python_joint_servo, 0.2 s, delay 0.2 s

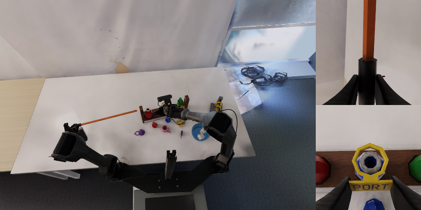R joints 50 106 -66 -39 33 67, 340 -21 106, 54 10 -83, 20 -98 1, 47. L joints 75 103 -34 86 -60 56, 250 536 119, 90 8 -43, -43 -10 -90, 20. Camera -183 39 1031, 52 -1 -86, -6 -100 -3
right.servo_j([0.876, 1.857, -1.157, -0.674, 0.575, 1.166])
right.gripper.move(0.047)
left.servo_j([1.304, 1.803, -0.591, 1.500, -1.040, 0.982])
left.gripper.move(0.020)

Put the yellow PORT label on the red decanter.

right.servo_j([0.877, 1.849, -1.170, -0.669, 0.589, 1.165])
right.gripper.move(0.042)
left.gripper.move(0.000)
